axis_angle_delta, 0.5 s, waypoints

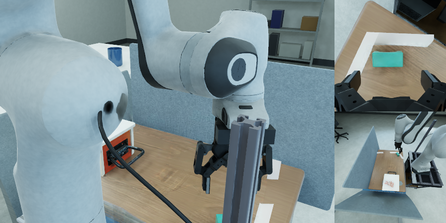R 256 -167 94, -8 -5 -100, -52 86 0, 85. Camera -216 -307 463, 79 48 -39, 52 -85 0

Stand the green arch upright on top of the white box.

position: -0.2 -1.0 -0.5; rotation: -0.03 -0.09 -1.00 0.4; gripper: 8.5
